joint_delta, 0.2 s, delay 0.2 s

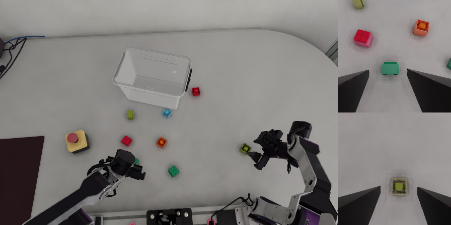R joints -31 82 38 -39 -30 -77, 239 -332 66, 33 38 -86, 76 -65 0, 58. L joints -44 69 27 -21 -11 -21, 208 141 66, 48 -17 -86, -34 -94 0, 58. Camera 18 -15 923, 41 0 -91, -5 -100 -2

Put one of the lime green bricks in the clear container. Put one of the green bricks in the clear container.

R520534474570507517494 L509547489560514527494
